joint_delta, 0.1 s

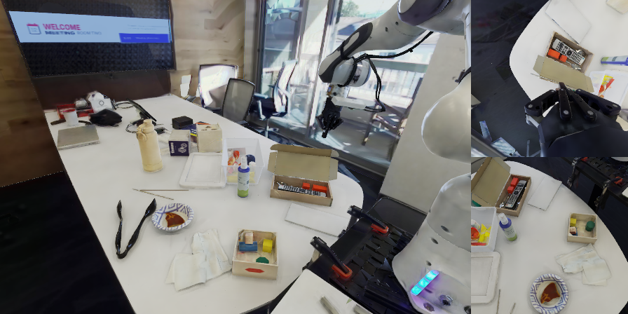R joints -52 42 12 -90 -1 124 -11, 516 -427 245, 0 19 -98, 52 84 16, 0. Camera 36 527 642, 67 -59 -46, -65 -76 2

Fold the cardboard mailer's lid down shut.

R522683489795506367522500
